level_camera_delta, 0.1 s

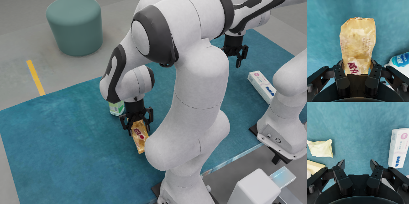R 345 797 952, 3 97 -22, 99 0 16, 64. L -57 896 662, 12 93 -34, 94 0 34, 58. Camera 955, 0 74 68, 100 0 0

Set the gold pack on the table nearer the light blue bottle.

R443497497501507500499 L485520465503496500460
